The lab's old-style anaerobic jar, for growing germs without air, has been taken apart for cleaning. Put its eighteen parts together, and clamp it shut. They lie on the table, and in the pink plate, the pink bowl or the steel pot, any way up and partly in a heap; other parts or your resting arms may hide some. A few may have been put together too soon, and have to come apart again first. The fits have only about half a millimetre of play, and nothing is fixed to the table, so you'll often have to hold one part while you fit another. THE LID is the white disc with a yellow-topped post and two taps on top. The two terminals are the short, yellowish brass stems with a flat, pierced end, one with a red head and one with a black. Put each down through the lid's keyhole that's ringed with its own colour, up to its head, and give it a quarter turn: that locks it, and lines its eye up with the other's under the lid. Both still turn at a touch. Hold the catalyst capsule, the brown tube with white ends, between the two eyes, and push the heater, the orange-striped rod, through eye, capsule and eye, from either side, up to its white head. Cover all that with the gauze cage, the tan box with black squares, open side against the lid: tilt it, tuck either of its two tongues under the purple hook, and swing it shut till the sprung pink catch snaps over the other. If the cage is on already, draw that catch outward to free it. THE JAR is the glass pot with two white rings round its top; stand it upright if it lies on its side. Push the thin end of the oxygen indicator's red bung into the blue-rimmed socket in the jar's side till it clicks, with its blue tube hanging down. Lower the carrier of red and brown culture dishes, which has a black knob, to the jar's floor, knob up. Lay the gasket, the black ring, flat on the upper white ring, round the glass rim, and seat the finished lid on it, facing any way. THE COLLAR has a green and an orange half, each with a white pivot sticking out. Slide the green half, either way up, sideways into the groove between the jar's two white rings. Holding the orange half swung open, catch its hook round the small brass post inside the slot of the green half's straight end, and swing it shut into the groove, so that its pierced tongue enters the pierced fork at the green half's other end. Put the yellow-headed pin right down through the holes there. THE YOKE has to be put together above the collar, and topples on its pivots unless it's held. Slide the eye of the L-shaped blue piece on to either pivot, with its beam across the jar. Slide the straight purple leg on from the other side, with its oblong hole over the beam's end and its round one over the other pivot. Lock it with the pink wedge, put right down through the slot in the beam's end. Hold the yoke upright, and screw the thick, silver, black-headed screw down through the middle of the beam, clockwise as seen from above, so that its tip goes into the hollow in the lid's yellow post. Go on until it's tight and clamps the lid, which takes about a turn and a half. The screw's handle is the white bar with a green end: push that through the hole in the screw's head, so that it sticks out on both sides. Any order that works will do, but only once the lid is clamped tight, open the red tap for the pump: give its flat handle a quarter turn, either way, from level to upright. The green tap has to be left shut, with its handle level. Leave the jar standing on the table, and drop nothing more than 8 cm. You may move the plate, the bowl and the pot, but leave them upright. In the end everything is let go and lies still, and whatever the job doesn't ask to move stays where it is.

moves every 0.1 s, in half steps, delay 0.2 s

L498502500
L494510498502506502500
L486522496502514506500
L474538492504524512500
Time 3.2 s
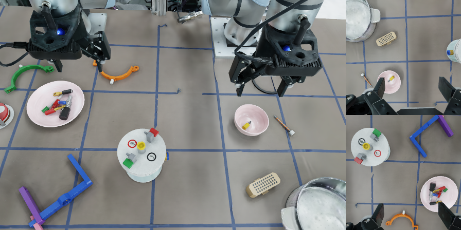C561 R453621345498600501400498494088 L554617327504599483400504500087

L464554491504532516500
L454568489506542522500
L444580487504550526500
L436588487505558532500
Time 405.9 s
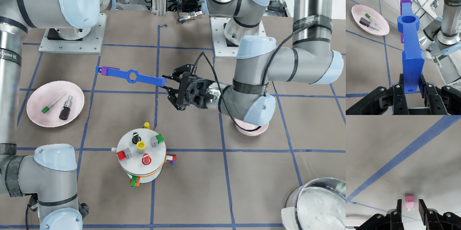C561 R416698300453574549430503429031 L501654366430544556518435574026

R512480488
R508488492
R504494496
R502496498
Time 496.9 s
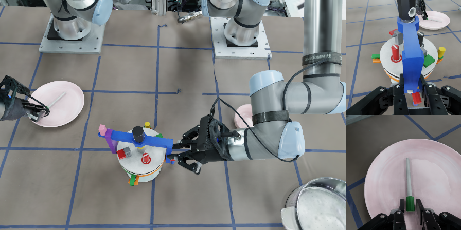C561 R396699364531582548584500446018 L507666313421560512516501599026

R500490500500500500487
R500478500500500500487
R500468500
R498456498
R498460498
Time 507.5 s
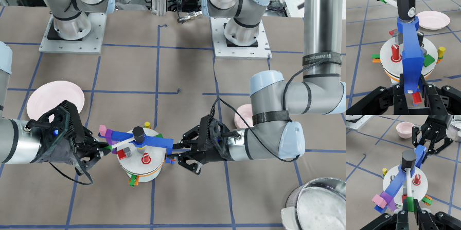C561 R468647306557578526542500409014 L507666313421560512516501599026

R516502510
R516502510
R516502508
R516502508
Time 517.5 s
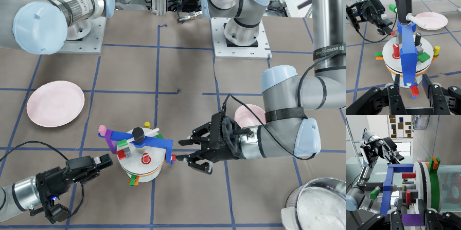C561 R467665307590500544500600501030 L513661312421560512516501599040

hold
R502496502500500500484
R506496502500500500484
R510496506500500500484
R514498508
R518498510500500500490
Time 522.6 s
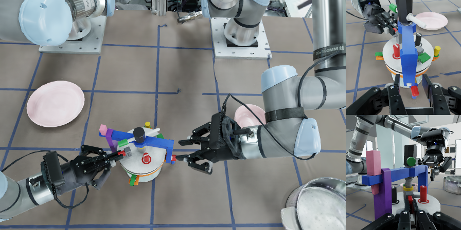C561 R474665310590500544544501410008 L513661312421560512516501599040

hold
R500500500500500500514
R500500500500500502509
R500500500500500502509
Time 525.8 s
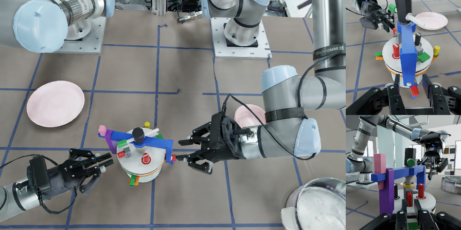C561 R468665307590500544544500410016 L513661312421560512516501599040

hold
hold
hold
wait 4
R490500494 L510494498
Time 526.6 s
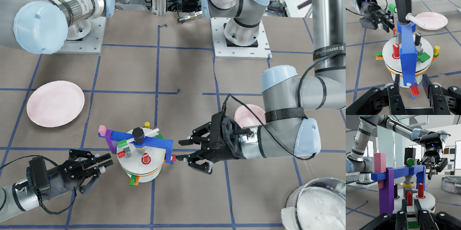C561 R467665307590500544544500410016 L513661312421560512516501599040

R478500488 L518488498
R468500485 L524482496
R470500486 L524482496
R470500484500500500540 L524478496500500500540
R470500484500500500540 L524478496500500500540
R470500484500500500540 L526478496500500500540
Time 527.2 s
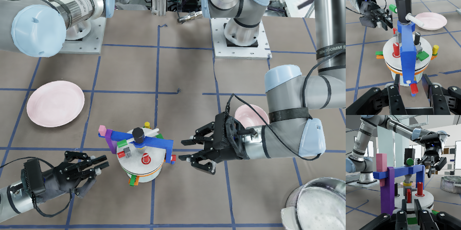C561 R464665306590500544544500410016 L515660312421560512516501599040

R470500484500500500540 L526478496500500500540
R470500486500500500540 L524480496498500500533
R472500486500500500540 L522482496498500500519
R474500488500500500536 L520482498498500500507
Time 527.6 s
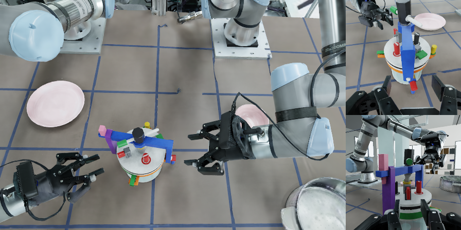C561 R461665304590500544544500410045 L518658311421560513516500599075

R480500490500500500532 L516484498500500500508
R482500492500500500528 L516486498
R484500492500500500518 L514486498
R484500492500500500505 L514488498
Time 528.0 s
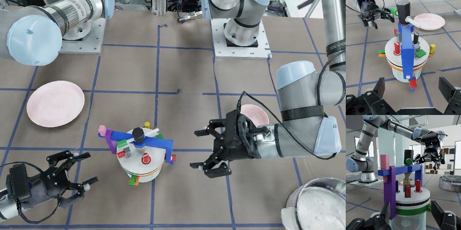C561 R458665302590500544544500410076 L520656311421560512516501599088

R486500492 L512488498
R486500492 L512488498
R488500494 L510488498
R488500494 L510490498
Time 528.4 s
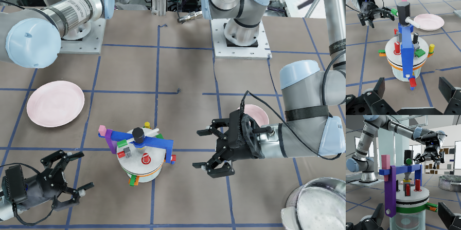C561 R456665301590500544544500410088 L521655311421560513516500599088

R490500496 L508490498
R490500496 L508490500
R492500496 L508492500
R492500496 L508492500
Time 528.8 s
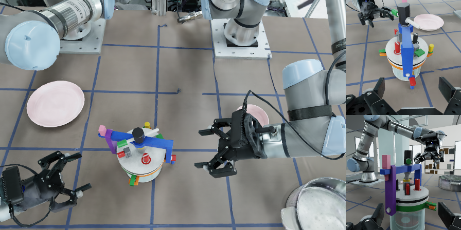C561 R454665301590500544544500410088 L522655311421560513516500599088

R492500496 L508492498
R492500496 L508492498
R492500496 L506492498
R492500496 L506492498
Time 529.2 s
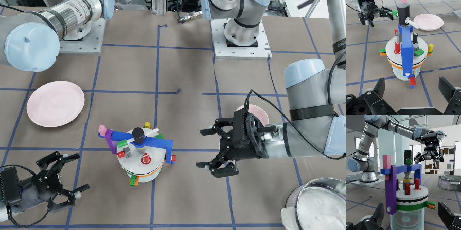C561 R453665300590500544544500410088 L523654311421560513516500599088

R492500496 L506492500
R492500496 L506492500
R492500496 L508492500
R494500498 L506492500
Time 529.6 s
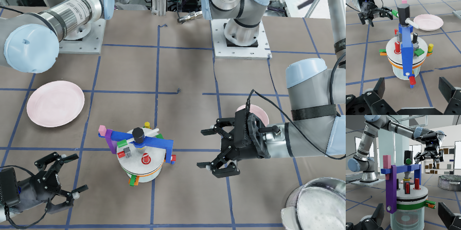C561 R453665300590500544544500410088 L524654311421560513516500599088

L504492500
L504494500
L502494500
L502496498
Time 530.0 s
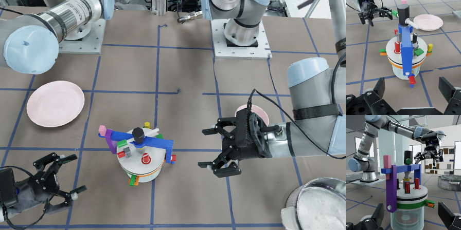C561 R452665299590500544544500410088 L524653311421560513516500599088

hold
hold
hold
hold
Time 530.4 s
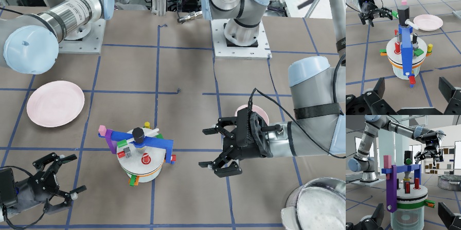C561 R452665299590500544544500410088 L525652310421560512516501599088

hold
hold
hold
hold
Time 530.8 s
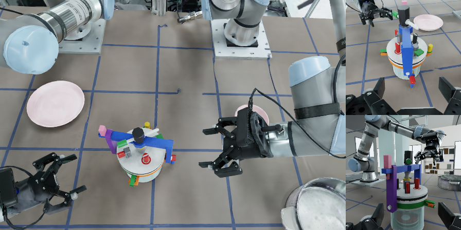C561 R452665299590500544544500410088 L525652310421560512516501599088

hold
hold
hold
hold
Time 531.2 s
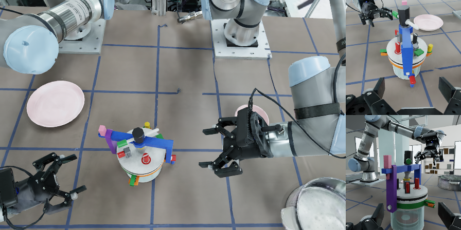C561 R452665299590500544544500410088 L525652310421560512516501599088

hold
hold
hold
hold
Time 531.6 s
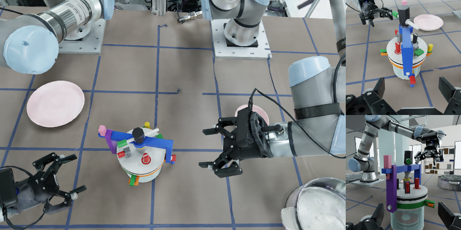C561 R452665299590500544544500410088 L525652310421560512516501599088

done
